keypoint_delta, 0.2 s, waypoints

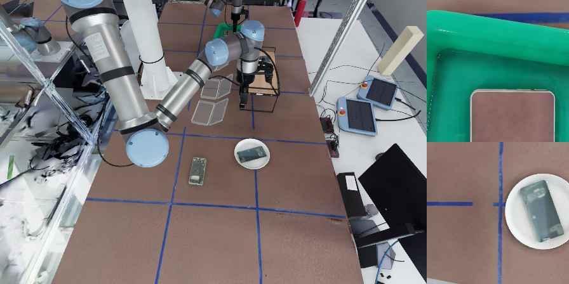R 129 679 683, 0 100 0, -7 0 -100, 88. L 180 976 1757, 0 100 -1, -9 -1 -100, 84. Camera 991, 1 83 56, 100 -1 0

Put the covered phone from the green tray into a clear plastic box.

R501500500499499496499499505 L501503499503500534498499467
